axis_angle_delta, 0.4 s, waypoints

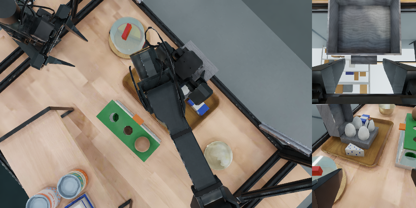R -78 -257 162, -32 82 -47, 93 36 0, 79. L -297 2 162, -80 2 -59, -2 -100 -1, 65. Camera -113 39 732, -4 -5 -100, -73 69 0

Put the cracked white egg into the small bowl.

right position: 0.0 0.0 0.0; gripper: 8.0
left position: 3.7 0.4 0.3; rotation: 0.28 -0.74 0.61 11.8; gripper: 6.6
